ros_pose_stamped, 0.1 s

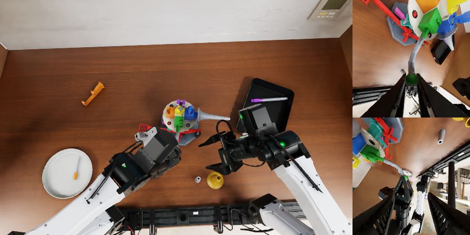R 168 -65 234, 1 75 -66, -91 -26 -31, 64. L 186 30 183, 32 -43 -84, 36 -77 53, 21. Camera 30 31 903, 37 -2 -93, -5 -100 0
right_pose: {position: {x: 0.1676, y: -0.0653, z: 0.2345}, orientation: {x: -0.763, y: 0.500, z: 0.220, w: 0.346}}
right_gripper: {position: 0.0640}
left_pose: {position: {x: 0.1863, y: 0.0298, z: 0.1833}, orientation: {x: 0.934, y: 0.223, z: 0.110, w: 0.257}}
left_gripper: {position: 0.0209}

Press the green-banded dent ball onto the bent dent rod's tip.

right_pose: {position: {x: 0.1678, y: -0.0652, z: 0.2345}, orientation: {x: -0.763, y: 0.500, z: 0.220, w: 0.346}}
right_gripper: {position: 0.0645}
left_pose: {position: {x: 0.1868, y: 0.0319, z: 0.1841}, orientation: {x: 0.933, y: 0.226, z: 0.117, w: 0.253}}
left_gripper: {position: 0.0420}
